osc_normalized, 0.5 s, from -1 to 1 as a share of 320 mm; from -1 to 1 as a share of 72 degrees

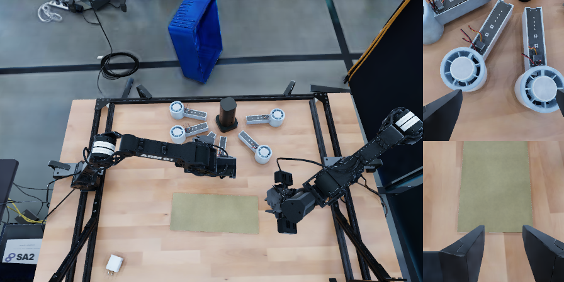R -118 -172 126, 4 56 -82, 100 -6 0, 31. L 51 29 117, 47 -7 -88, -18 -98 -1, 79. Camera -307 14 1035, 42 -1 -91, -2 -100 0

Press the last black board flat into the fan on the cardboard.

done
